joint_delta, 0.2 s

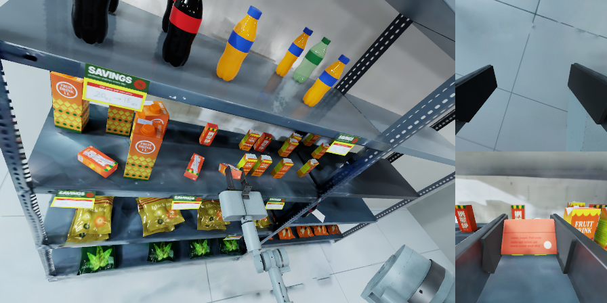R joints 110 -87 -66 -106 -16 -7 27, 600 -552 88, 94 -33 8, -33 -94 0, 47. L joints -88 -89 102 -101 14 47 -17, 318 418 -360, 24 3 -97, 0 -100 -3, 88. Base. Head -42 52. Camera 333 -26 614, 42 -66 -62, -52 -74 43

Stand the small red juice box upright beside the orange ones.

R514630430400575797523495 L500500500500500500500499 B500500500
